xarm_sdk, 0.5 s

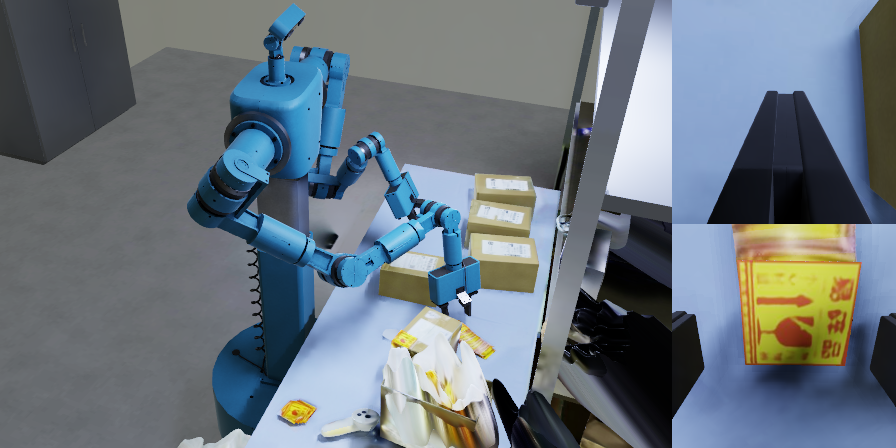R 545 -147 47, 17 -11 -98, -74 -67 -5, 64. L 383 130 134, 48 -8 -87, -8 -100 5, 0. Base. Camera 587 -1614 1330, -21 80 -56, 97 26 0
right.set_servo_cartesian([545.4, -147.1, 47.4, -177.1, -11.2, -48.4])
right.set_gripper_position(758)
left.set_servo_cartesian([382.9, 129.8, 134.4, 176.6, -28.8, -2.7])
left.set_gripper_position(0)
base.move(0.0, 0.0, 0.0)

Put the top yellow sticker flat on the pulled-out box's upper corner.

right.set_servo_cartesian([545.3, -150.9, 37.6, -177.5, -11.5, -48.6])
right.set_gripper_position(755)
left.set_servo_cartesian([382.9, 129.8, 134.4, 176.6, -28.9, -2.7])
